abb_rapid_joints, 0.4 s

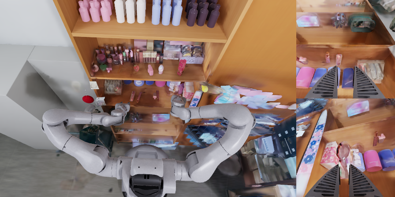R joints 78 -40 -157 -143 -24 -27 55, 557 -220 209, 69 -18 -70, 25 97 -1, 24. L joints -58 64 153 -146 61 12 -61, 527 194 123, 71 0 -70, 0 100 0, 44. Camera -119 4 1270, 52 1 -85, 4 -100 2
T_ROB_R: MoveAbsJ [78.1,-39.7,-156.6,-142.8,-24.3,-26.9,55.4], vmax, fine, tool0;
T_ROB_R: g_MoveTo 24.2;
T_ROB_L: MoveAbsJ [-57.7,63.8,153.4,-146.0,60.8,11.7,-60.8], vmax, fine, tool0;
T_ROB_L: g_MoveTo 43.5;

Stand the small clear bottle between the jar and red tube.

T_ROB_R: MoveAbsJ [94.9,-47.8,-152.4,-144.5,-16.6,-7.8,57.8], vmax, fine, tool0;
T_ROB_R: g_MoveTo 19.1;
T_ROB_L: g_MoveTo 44.5;
